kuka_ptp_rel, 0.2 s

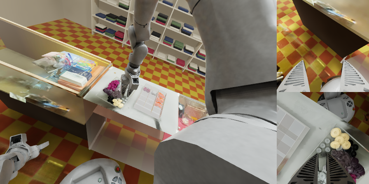R joints 73 8 159 -97 10 32 -16, 464 -324 24, 0 0 -100, 25 97 0, 26. L joints 68 0 1 -101 1 54 0, 438 223 -247, 49 0 -87, -2 -100 -1, 119. Base. Head -34 51. Camera 60 -12 586, 50 -52 -70, -48 -83 27

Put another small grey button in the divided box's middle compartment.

R: PTP_REL {A1 -0.04, A2 0.00, A3 0.06, A4 0.07, A5 0.16, A6 -0.04, A7 0.00}
R: GRIP(25.8)
